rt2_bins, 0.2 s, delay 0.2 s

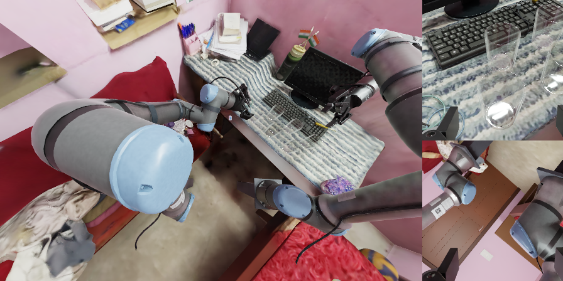R 334 -453 285, -63 71 -32, -42 -65 -63, 87. L 457 -175 162, 20 -76 -62, -97 -25 0, 87. Camera 69 13 754, 30 4 -95, 6 -100 -2

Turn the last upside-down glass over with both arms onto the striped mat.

0 128 128 128 128 128 128 0 125 138 147 128 128 128 0
